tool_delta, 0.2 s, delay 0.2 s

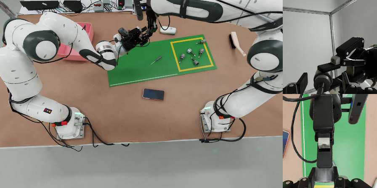R 57 646 601, -5 100 -1, -20 0 98, 33. L 46 653 600, 82 -54 18, -53 -84 -11, 62. Camera 1018, 1 95 31, 100 -1 0

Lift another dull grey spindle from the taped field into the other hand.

R501500499500500500468 L500498499501500500438
